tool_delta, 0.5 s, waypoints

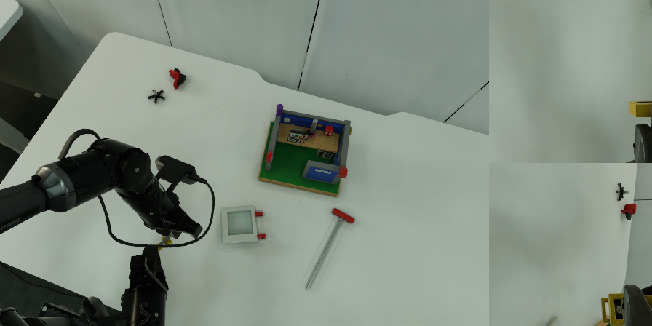R -170 580 72, -16 48 86, 0 -87 49, 12. L -138 606 123, 16 96 -21, 86 -24 -45, 6. Camera 733, 0 92 40, 100 0 0

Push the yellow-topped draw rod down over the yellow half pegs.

R500500500500500500488 L500499485500500500510
